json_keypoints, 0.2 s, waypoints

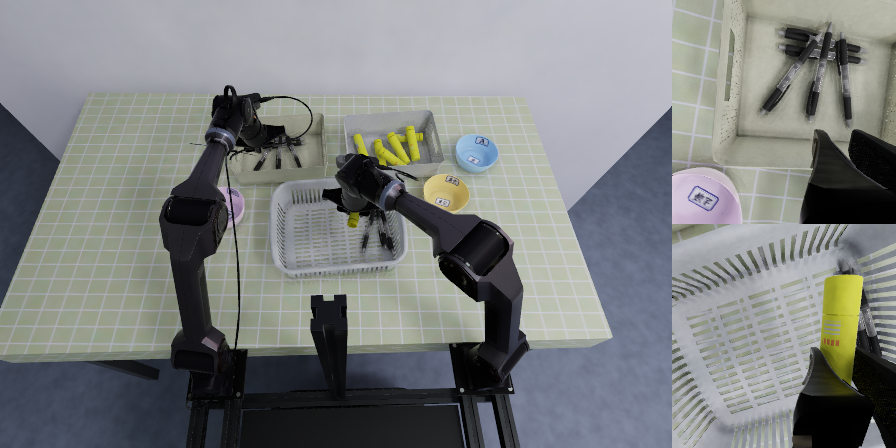R 332 -19 112, 20 -5 -98, -22 -97 1, 23. L 516 214 128, 34 -7 -94, 15 -98 12, 21. Camera -138 14 894, 48 2 -87, 0 -100 -2
{"right": {"points": [308.2, -12.9, 229.6, 336.7, 2.0, 112.0, 327.0, -40.1, 112.2]}, "left": {"points": [474.8, 221.4, 241.0, 518.9, 193.3, 131.0, 512.6, 233.8, 125.9]}}

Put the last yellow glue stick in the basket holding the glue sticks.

{"right": {"points": [306.1, -14.9, 238.2, 334.4, -3.1, 121.1, 327.2, -35.4, 120.7]}, "left": {"points": [474.8, 221.6, 241.0, 518.9, 193.1, 131.1, 512.6, 234.0, 125.9]}}
